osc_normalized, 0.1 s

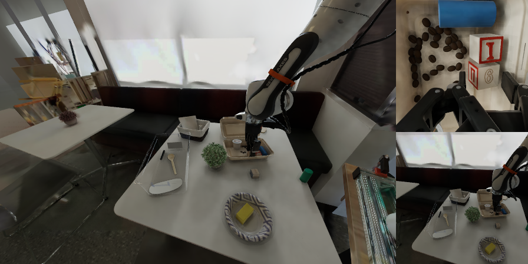R 466 -142 40, -12 14 -98, -63 75 18, 48. Camera 334 401 518, 56 -62 -56, -77 -63 -7

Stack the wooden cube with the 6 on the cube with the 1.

[0.003, -0.001, -0.002, 0.000, 0.000, 0.000, -0.12]
